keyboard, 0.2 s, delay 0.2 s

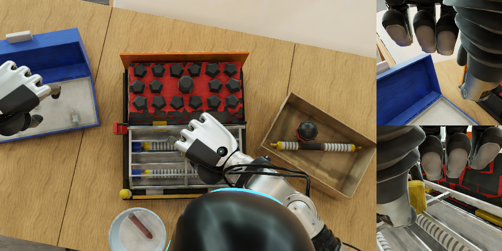R 23 773 75, -28 96 -2, 67 18 -72, 28, tips -12 -85 136, -12 -126 138, 0 -89 87, 13 -92 84, 29 -94 79. L -195 694 137, 19 98 -3, 53 -7 85, 32, tips -8 83 143, -10 127 145, 3 86 87, 16 91 87, 32 92 84. Camera 879, 3 99 16, 100 -3 0

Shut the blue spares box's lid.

R> d31 r24 s1 e5 j8 z10 thumb -1 2 1 index -1 -3 1 L> a20 f3 w37 k1 q6 j3 z22 thumb -1 -3 0 index -1 4 0
